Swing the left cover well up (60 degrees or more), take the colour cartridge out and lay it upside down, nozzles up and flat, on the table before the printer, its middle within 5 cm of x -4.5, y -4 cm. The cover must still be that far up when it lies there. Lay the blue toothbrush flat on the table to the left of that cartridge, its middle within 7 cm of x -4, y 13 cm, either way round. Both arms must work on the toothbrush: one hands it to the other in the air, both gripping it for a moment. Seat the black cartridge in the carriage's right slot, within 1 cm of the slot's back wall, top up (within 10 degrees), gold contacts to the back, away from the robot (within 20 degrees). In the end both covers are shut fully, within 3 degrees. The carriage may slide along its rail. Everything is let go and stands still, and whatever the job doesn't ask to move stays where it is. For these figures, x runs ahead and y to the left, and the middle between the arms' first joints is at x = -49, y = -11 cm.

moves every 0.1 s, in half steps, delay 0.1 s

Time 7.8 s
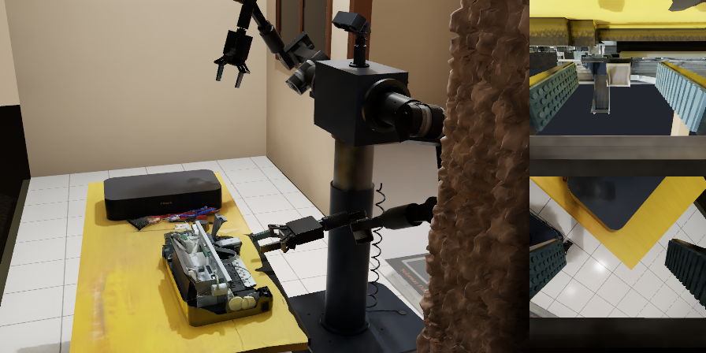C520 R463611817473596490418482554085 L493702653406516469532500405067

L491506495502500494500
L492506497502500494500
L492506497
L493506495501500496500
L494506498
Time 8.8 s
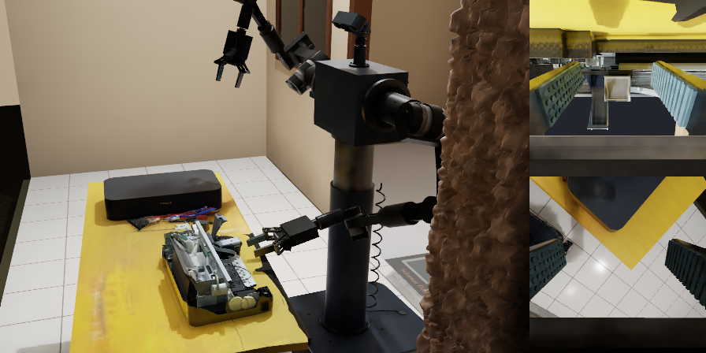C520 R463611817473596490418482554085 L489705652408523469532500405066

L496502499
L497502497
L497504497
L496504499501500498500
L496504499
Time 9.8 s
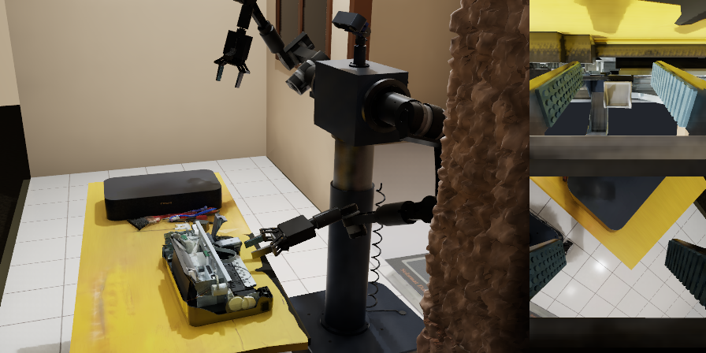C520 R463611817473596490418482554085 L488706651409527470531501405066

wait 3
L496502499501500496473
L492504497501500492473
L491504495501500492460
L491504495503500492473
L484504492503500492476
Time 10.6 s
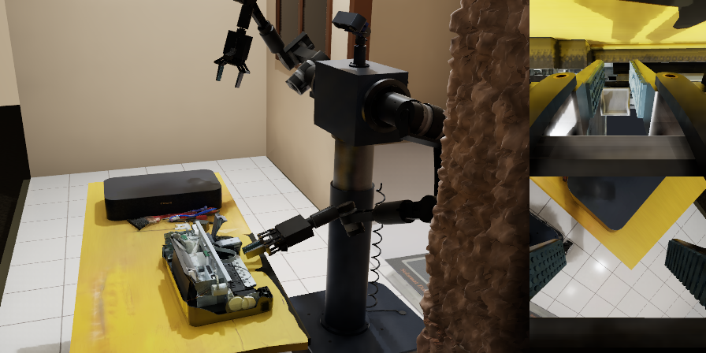C520 R463611817473596490418482554085 L486708650410533470532500405009

L476504491503500492492
L477502492503500492500
L489500496
hold
L500488500499500502500
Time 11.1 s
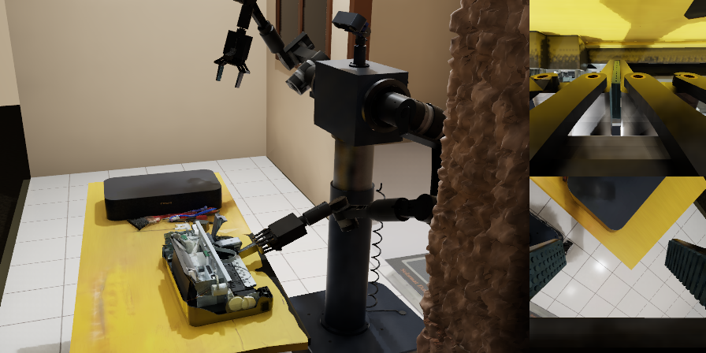C520 R463611817473596490418482554085 L482708648412537470532500405000

L500476500499500504500
L498472499499500504500
L498472499499500504500
L501482498
L499482497499500504500
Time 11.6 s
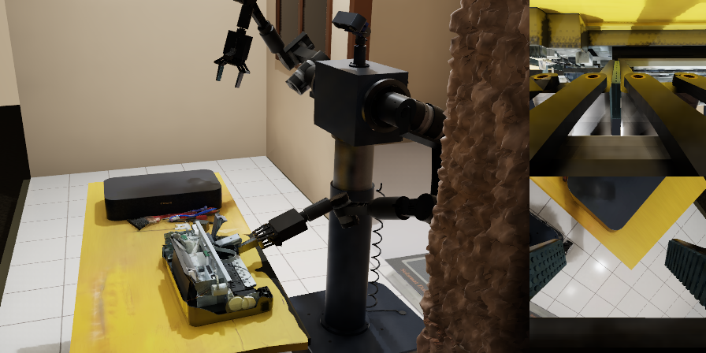C520 R463611817473596490418482554085 L482703648411535470532500405000

L494476498497500508500
L494472498497500508500
L496472499498500506500
L494476498498500506500
L492476497498500506500
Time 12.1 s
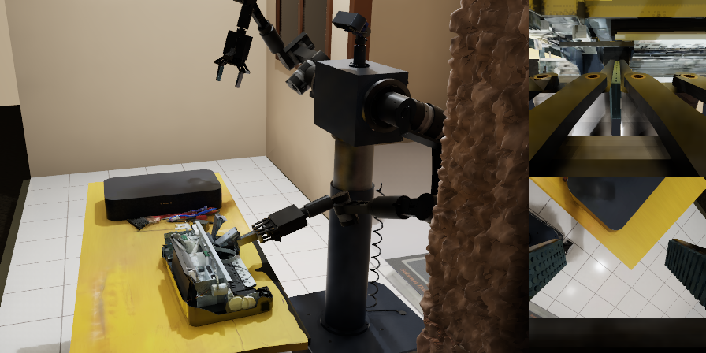C520 R463611817473596490418482554085 L481697648409530470532500405000

L489474496498500506500
L489474496498500506500
L489476496498500506500
L491482497498500506500
L489482496498500506500
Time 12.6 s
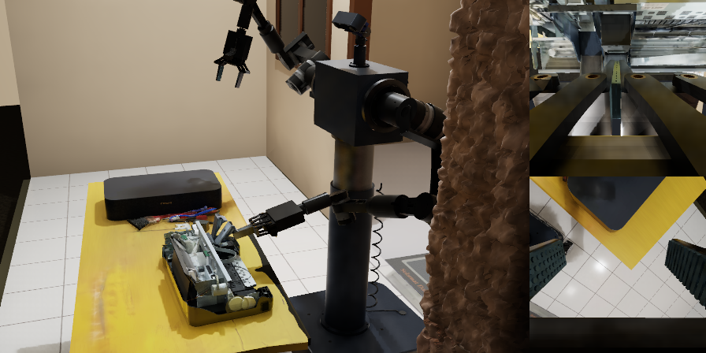C520 R463611817473596490418482554085 L478690647408524469531500405000

L485480495498500506500
L482478496498500506500
L488484498
L496492499
hold
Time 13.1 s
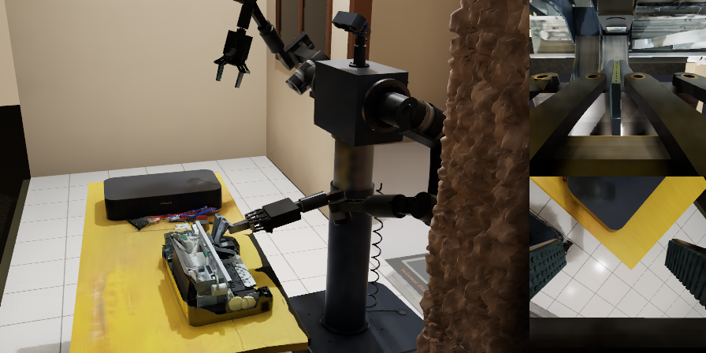C520 R463611817473596490418482554085 L474685646407520469531500405000

hold
hold
L498512499498500506521
L496520499497500509521
L498522499497500508519
L497518501497500508505
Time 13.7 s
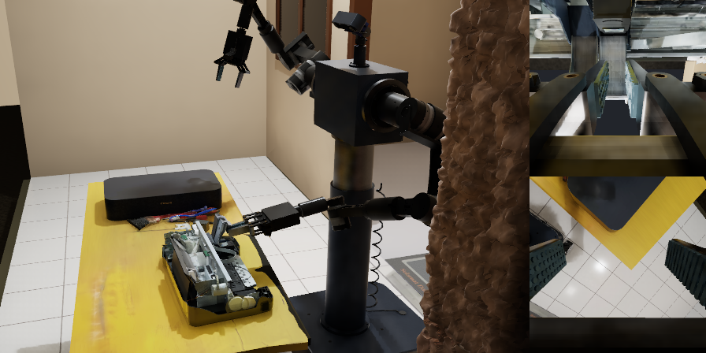C520 R463611817473596490418482554085 L474687645406514468532500405020

L497518501497500508500
L497512501
L496508499499500502524
L494510498499500504524
L494512498499500504516
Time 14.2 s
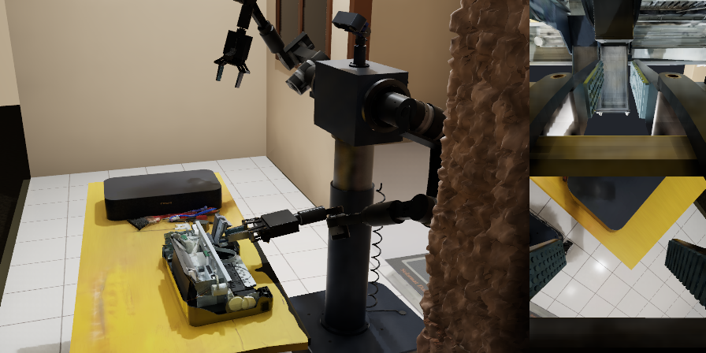C520 R463611817473596490418482554085 L472691645406509468532500405040

L496510499
L496508501499500504500
L496508501
L498506499
L498504499
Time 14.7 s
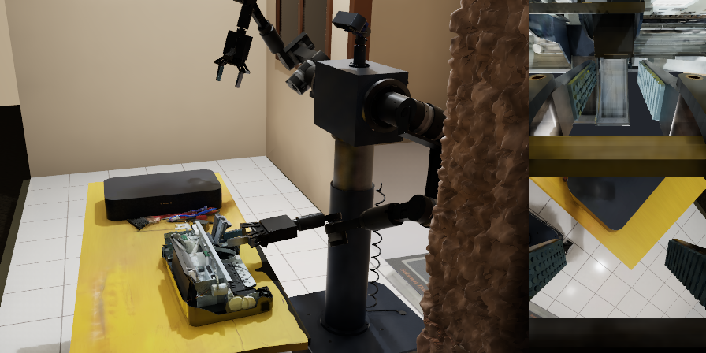C520 R463611817473596490418482554085 L471693644406507468532500405042

L498506499499500502500
L498506499
L498506499
L498504499
L497504501499500502500
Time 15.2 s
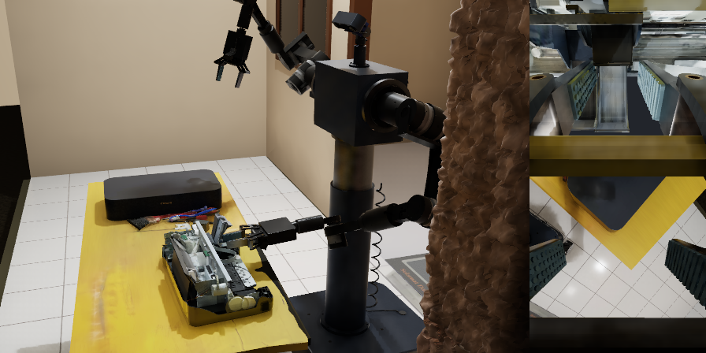C520 R463611817473596490418482554085 L471695644405506468532500405042

L497504501
L498504499
hold
L500504500499500502500
L498504499
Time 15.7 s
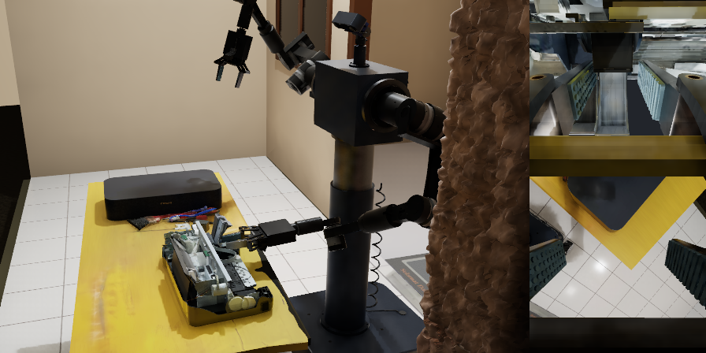C520 R463611817473596490418482554085 L470696644405504468532500405042

L497504501
L498504499
L498504499
L498504499499500502500
hold
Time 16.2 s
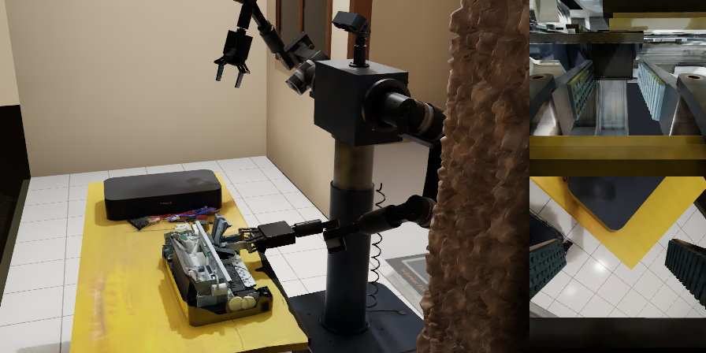C520 R463611817473596490418482554085 L470697644405504468532500405042

hold
hold
hold
L500500500500500500495
L500500500500500500495
L500500500500500500491
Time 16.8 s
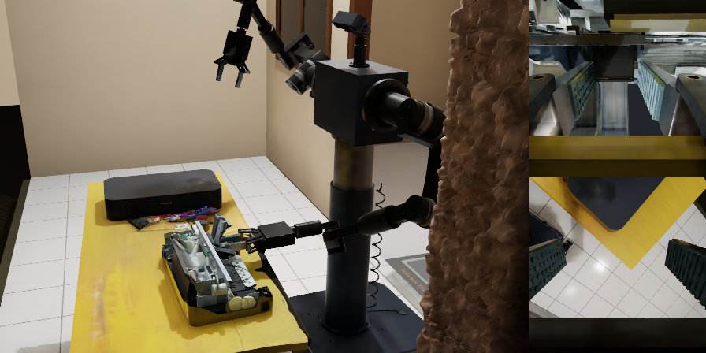C520 R463611817473596490418482554085 L470697644405503468532500405037

L500500500500500500491
L500500500500500500491
L500498500500500500491
L500500500500500500495
L500500500500500500495
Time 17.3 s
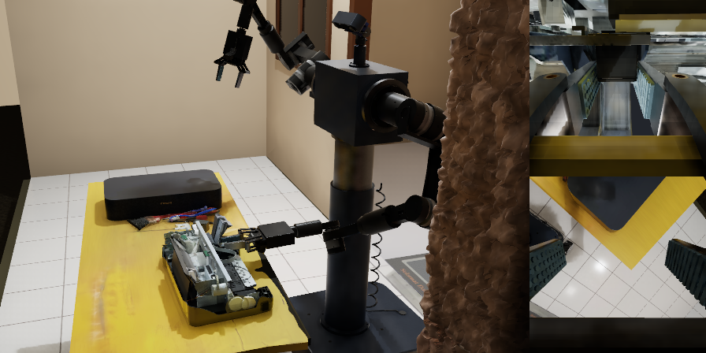C520 R463611817473596490418482554085 L470697645405503469531500405032

L500498500500500500495
L502500501500500500506
hold
hold
L508492503
L516482504
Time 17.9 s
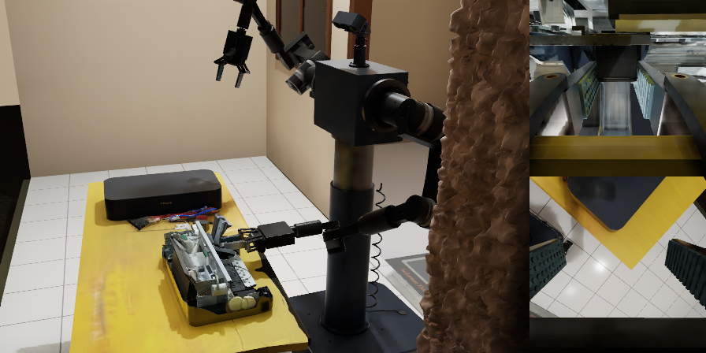C520 R463611817473596490418482554085 L470697645405504468532500405032

L516484504
L517486506
L523492508500500500506
L524492509
L524492509
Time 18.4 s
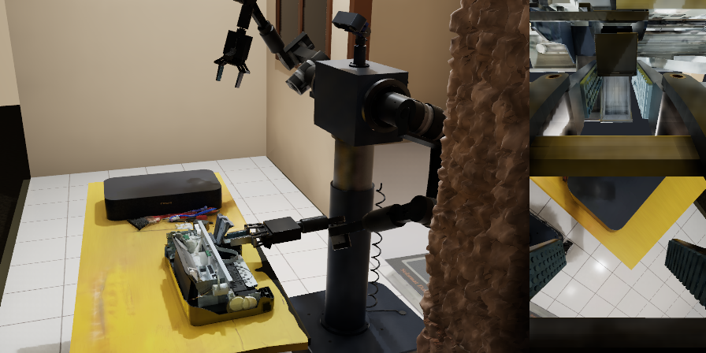C520 R463611817473596490418482554085 L476693646405504468532500405030

L519494507
L521498508
L524498509
L524496509
L526496510
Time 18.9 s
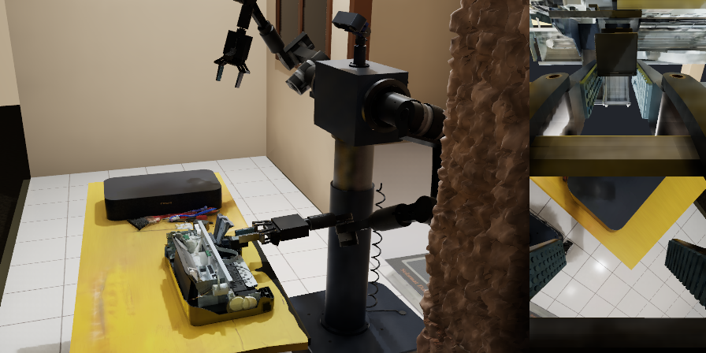C520 R463611817473596490418482554085 L481692648405503468532500405030

L527498508
L525498507
L523498508
L513498505542500513500
L502500501585498529500
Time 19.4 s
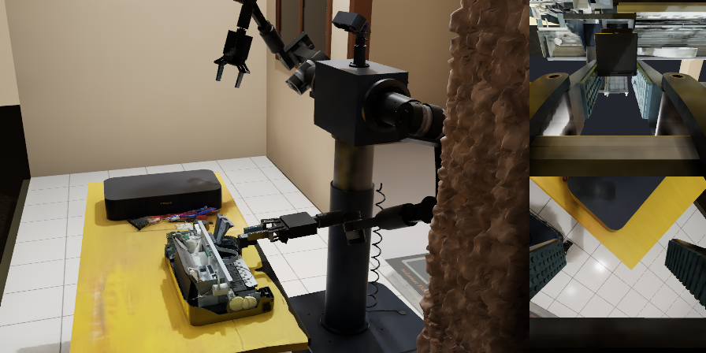C520 R463611817473596490418482554085 L488691650405504468532517407030

L500500500591496531500
L499500502591496531500
L499500502591498531500
L500500500591498531500
L500500500592498529500
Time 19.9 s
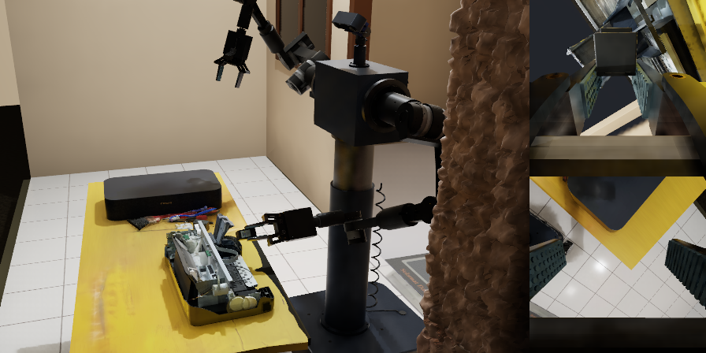C520 R463611817473596490418482554085 L488691650405503468515592463030

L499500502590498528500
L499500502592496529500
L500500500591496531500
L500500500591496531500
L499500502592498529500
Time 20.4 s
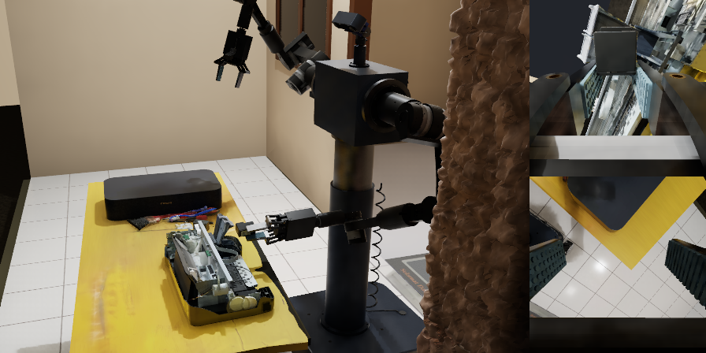C520 R463611817473596490418482554085 L488691650405503468489589543030

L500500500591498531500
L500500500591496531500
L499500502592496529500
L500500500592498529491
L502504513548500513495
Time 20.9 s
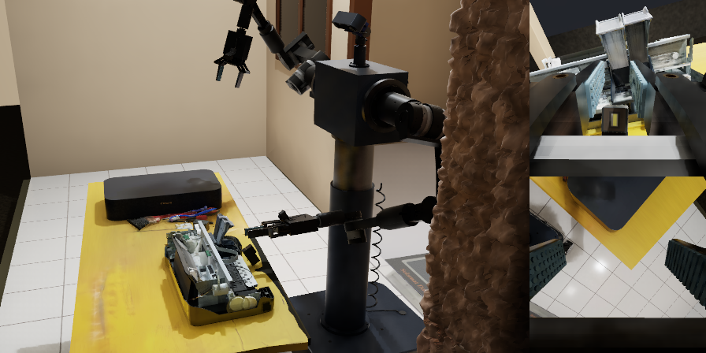C520 R463611817473596490418482554085 L488690651405503469469512594024

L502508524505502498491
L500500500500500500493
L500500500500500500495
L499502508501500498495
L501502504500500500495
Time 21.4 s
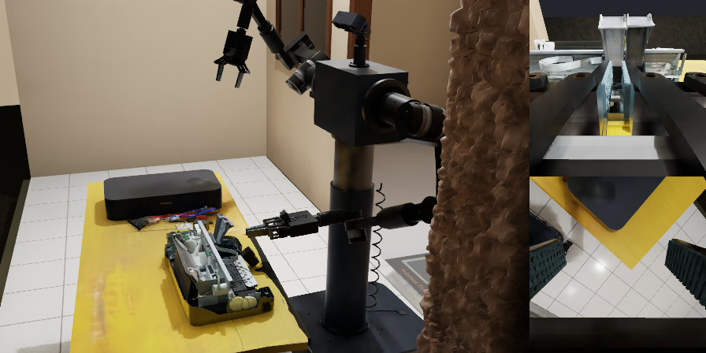C520 R463611817473596490418482554085 L488691653405505469469500595008

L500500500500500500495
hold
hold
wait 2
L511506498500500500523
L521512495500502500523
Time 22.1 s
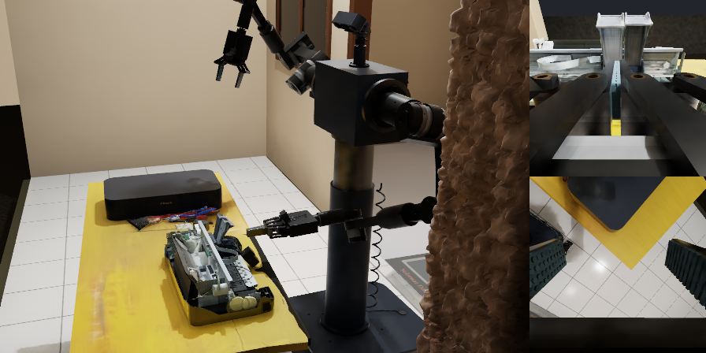C520 R463611817473596490418482554085 L488691653405505469469500595002

L524514492500500500519
L522512491498500499505
L517508495
L515510495501500498517
L515514493502502494517
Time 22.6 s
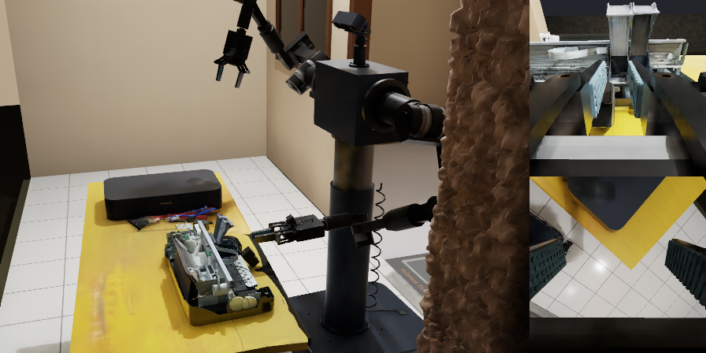C520 R463611817473596490418482554085 L494695651405506470470501595026

L515514493502502494512
L513512494502502494500
L510510495
L508510495502502494509
L508510496502502490509
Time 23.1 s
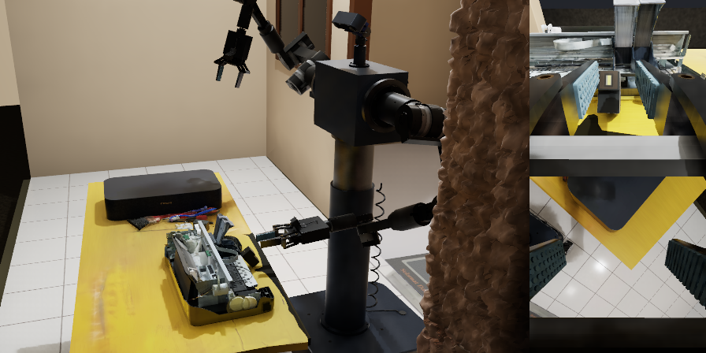C520 R463611817473596490418482554085 L497697650405511472472500596038

L508510495502502490507
L508510496503502491500
L506510496503502492500
L506508496502502494500
L503504497502502494500
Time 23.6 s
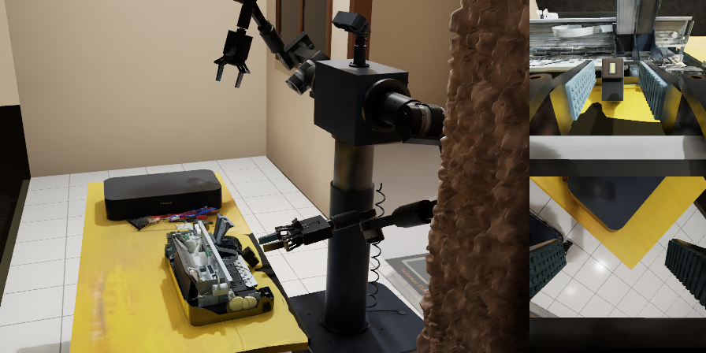C520 R463611817473596490418482554085 L499700649405518474473500596043

L503504497502502494509
L503506497501502496509
L503506497501502496507
L503504499499500496500
L503504499499500496500
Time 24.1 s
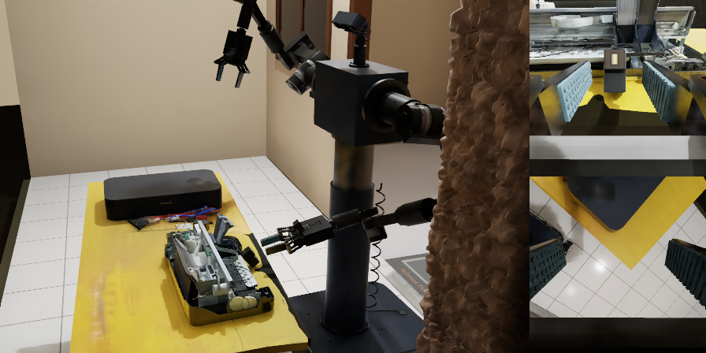C520 R463611817473596490418482554085 L500702648406524475475501597050

L503506497501502496500
L503504499
L503504499501500496500
L503504499
L501504496501502496500
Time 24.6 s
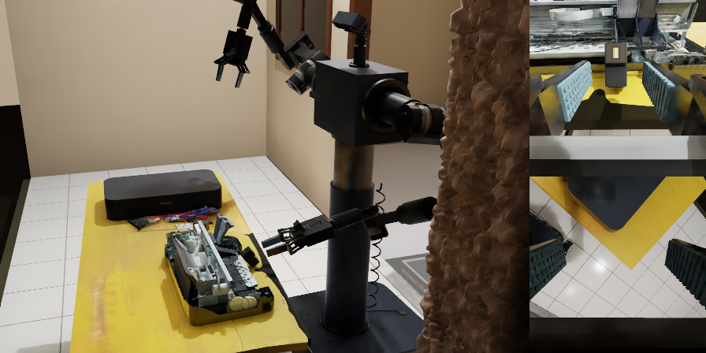C520 R463611817473596490418482554085 L501703648407527476476500597050

L503504497
L503504497501500496500
L503504499
L503504499501502496500
hold
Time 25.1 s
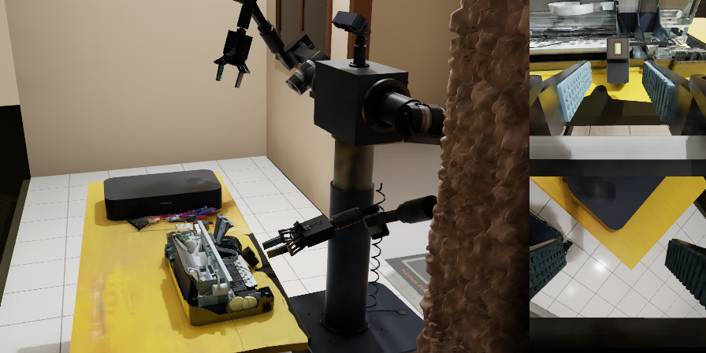C520 R463611817473596490418482554085 L502704648407530478477500597050

hold
hold
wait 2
L490502498500498500496
L480504497
L479504499
